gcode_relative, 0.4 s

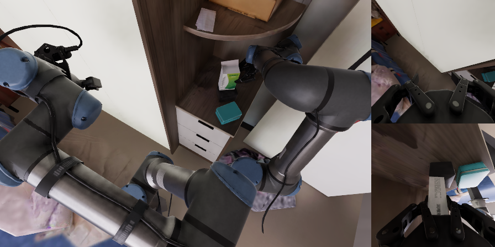R 495 -383 821, 8 71 -69, -99 11 0, 50. L 372 289 1102, 47 0 -88, 3 -100 2, 87. Camera -78 36 1648, 41 -10 -91, -24 -97 0

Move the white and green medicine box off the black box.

T1 G91 G1 X8.2 Y2.2 Z12.5 A0.0 B0.2 C-1.1 S9.0
